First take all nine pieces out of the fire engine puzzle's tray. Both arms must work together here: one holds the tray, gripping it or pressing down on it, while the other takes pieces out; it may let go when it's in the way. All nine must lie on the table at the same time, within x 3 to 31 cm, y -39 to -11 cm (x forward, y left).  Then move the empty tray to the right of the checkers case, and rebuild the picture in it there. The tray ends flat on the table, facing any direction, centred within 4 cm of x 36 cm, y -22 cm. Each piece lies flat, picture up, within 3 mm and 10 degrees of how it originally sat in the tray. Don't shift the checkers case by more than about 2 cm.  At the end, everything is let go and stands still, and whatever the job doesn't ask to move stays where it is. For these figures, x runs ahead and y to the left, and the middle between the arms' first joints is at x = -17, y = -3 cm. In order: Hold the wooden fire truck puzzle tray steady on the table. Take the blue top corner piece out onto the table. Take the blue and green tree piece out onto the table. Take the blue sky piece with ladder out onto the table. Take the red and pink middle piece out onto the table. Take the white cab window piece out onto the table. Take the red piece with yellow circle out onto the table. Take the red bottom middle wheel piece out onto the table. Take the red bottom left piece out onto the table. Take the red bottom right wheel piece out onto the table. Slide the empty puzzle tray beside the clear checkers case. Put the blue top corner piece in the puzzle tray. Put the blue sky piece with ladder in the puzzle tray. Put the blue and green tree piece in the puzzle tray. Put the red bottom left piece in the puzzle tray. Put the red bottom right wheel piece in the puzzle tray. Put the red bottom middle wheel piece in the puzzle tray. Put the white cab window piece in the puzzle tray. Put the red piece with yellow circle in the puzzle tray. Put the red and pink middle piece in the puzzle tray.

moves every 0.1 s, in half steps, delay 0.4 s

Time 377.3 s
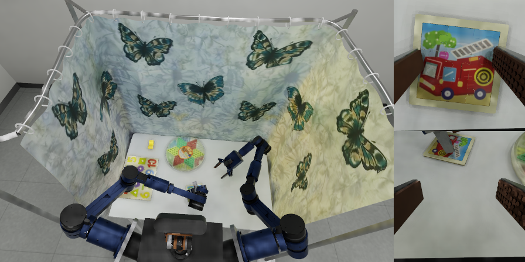C557 R541833387433565463452500588075 L506849365490594533595500531071

L523502509500518500500
L523500509500516500500
L523500509500516500500
L524500511500518500500
L521500510500516500500
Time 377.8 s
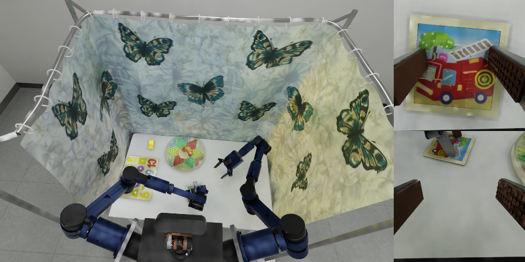C557 R541833387433565463452500588075 L507850367491594533596500527063

L523500509500516500500
L525500510500518500500
L523500509500516500500
L524500511500516500500
L524500511500518500500
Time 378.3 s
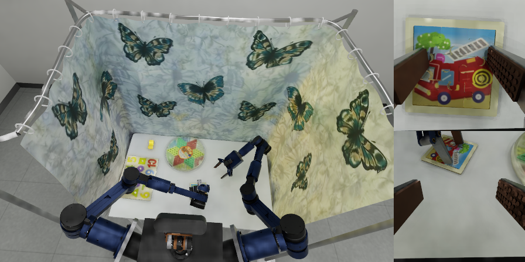C557 R541833387433565463452500588075 L513850369496594534599500511062

L523500509500516500500
L522500508500516500500
L519500507500514500500
L517500508500512500500
L516500506500512500500
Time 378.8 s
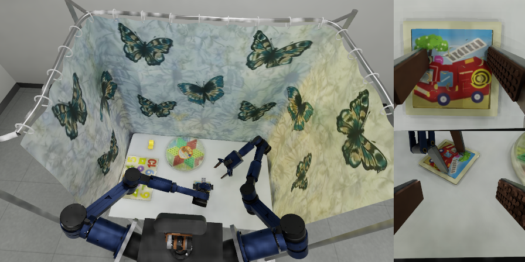C557 R541833387433565463452500588075 L520850372502594535600500494062

L515500505500510500500
L513500506500510500500
L512500504500508500500
L510500505500508500500
L510500505499508498500
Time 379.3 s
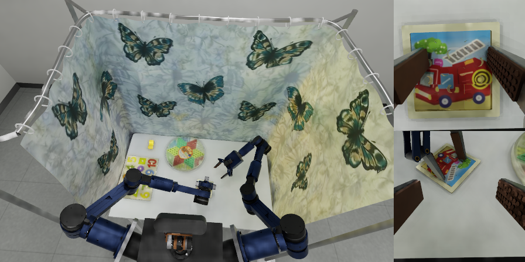C557 R541833387433565463452500588075 L524850374506594534598501482062

L508500505499506498500
L507502503
L503496501
L500488500
L500482500
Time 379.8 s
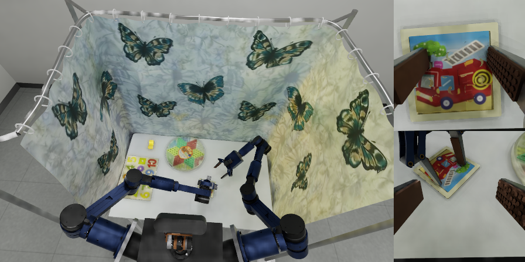C557 R541833387433565463452500588075 L528850375509594533597500474062

L501478502
L501486502
L501494502
hold
hold
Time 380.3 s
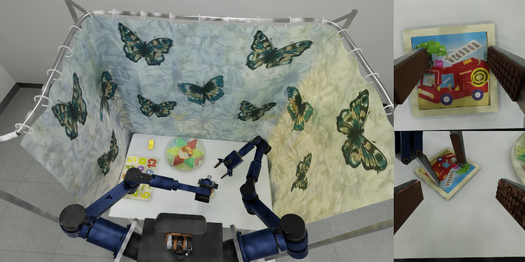C557 R541833387433565463452500588075 L528848375510594533596500473062

L469502522502498503500
L411502562503492508500
L397502569501490509500
L444502539500494504500
L488502508
hold
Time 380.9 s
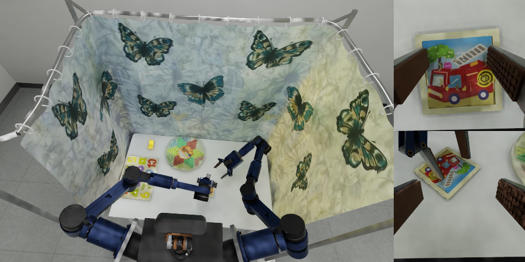C557 R541833387433565463452500588075 L523846379508594534597501474062

hold
hold
R497510492500500500460
R497520488500502500460
R496522486500502500460
R497520488500502500460
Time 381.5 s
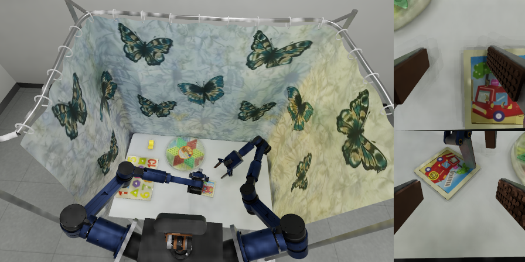C557 R541833387433565463452500588075 L513847386503594535597505478062

R495518489500500500472
R496516491500500500487
R499514491
R499512491
R497512492
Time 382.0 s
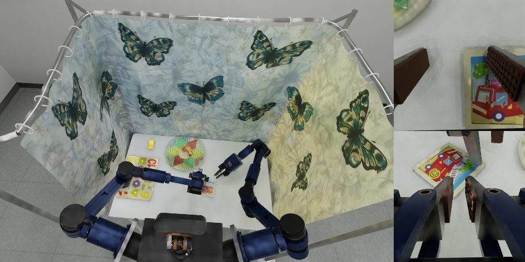C557 R540837384433565464453500588007 L513847386503594535597505478062

R498510494500502500500
R498508494
R498508494
R498508494
R500508496
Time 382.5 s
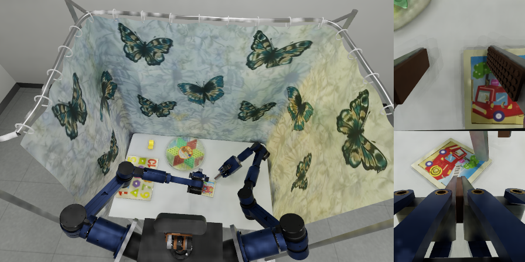C557 R539841382433565464453500588000 L513847386503594535597505478062

R498508497
R498506497
R500504496
R501504497500502500500
R499504498
